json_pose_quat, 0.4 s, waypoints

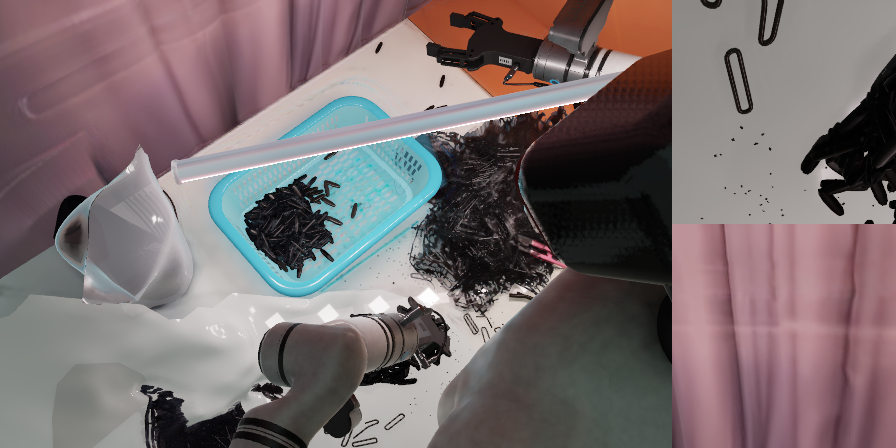R 424 -317 147, 93 26 -26, 27 -96 -2, 62. L 142 -44 12, -10 -59 -80, 99 -17 0, 4. Camera 68 206 789, 33 -28 -90, -66 -76 0
{"right": {"position": [0.424, -0.317, 0.147], "rotation": [0.088, -0.787, -0.102, -0.602], "gripper": 0.062}, "left": {"position": [0.142, -0.044, 0.012], "rotation": [0.203, 0.727, 0.611, -0.238], "gripper": 0.004}}

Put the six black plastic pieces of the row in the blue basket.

{"left": {"position": [0.200, -0.046, 0.100], "rotation": [0.258, 0.748, 0.590, -0.164], "gripper": 0.000}}
